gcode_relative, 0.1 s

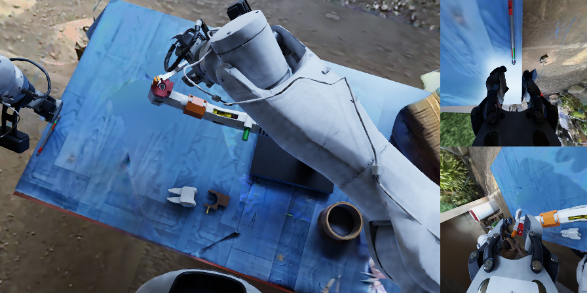R 581 112 261, 39 50 -77, -48 -61 -63, 38. L 508 466 55, 10 -2 -99, 19 98 0, 32. Camera 232 -15 857, 30 5 -95, 17 -98 0

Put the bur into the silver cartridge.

T1 G91 G1 X0.0 Y0.0 Z0.0 A0.0 B0.0 C0.0 S38.6
T2 G91 G1 X0.8 Y-0.3 Z-7.9 A0.0 B0.0 C0.0 S31.7
